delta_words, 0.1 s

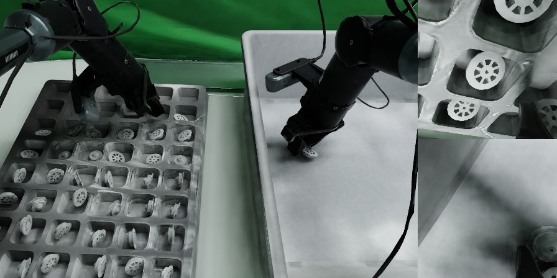R 163 480 417, -16 98 8, 80 8 59, 34. L -94 459 489, 41 89 19, -36 -4 93, 26. Camera 509, 1 75 66, 100 -1 0

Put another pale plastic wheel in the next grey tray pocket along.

R left 3 down 2 away 3 tipaway 1 tipleft 1 close 1 L right 3 down 4 away 2 tipaway 1 tipright 1 close 22
